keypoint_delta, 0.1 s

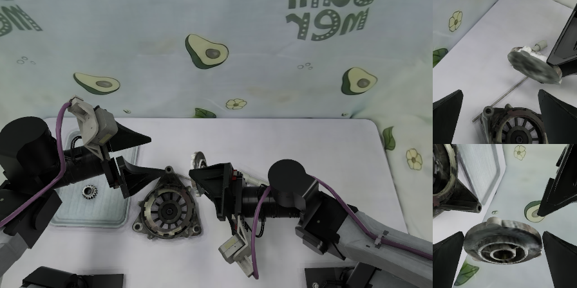R -29 563 144, -96 28 4, -27 -95 16, 84. L -125 520 195, 89 21 40, 44 -19 -88, 81. Camera 728, 0 92 38, 100 0 0

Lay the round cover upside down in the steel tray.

R515496505471448497510463477 L531495512495470428547462457
